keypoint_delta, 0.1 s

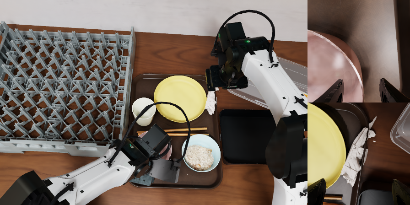R 219 723 433, -1 98 21, 100 0 9, 69. L -6 798 190, 17 97 16, -21 19 -96, 37. Camera 846, 1 89 46, 100 -1 0

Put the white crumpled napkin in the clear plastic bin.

R497505504499501503508499495 L500500500501499504499501496
